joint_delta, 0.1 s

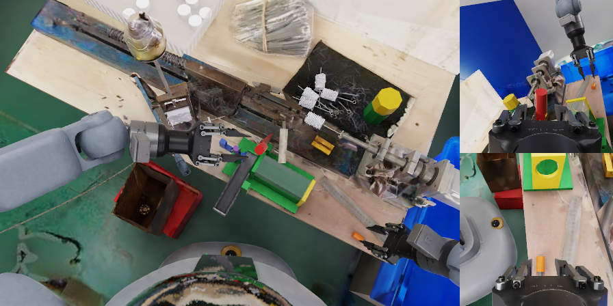R joints -76 -11 -21 115 41 2 -7, 196 -342 56, 21 37 -90, 87 -49 0, 35. L joints 13 -29 52 -107 -21 -24 24, 355 -23 236, 8 -96 -28, -86 8 -51, 45. Camera 116 -6 1044, 27 2 -96, 7 -100 0

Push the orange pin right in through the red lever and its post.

R495512496486495510502499 L500500500500500501500501
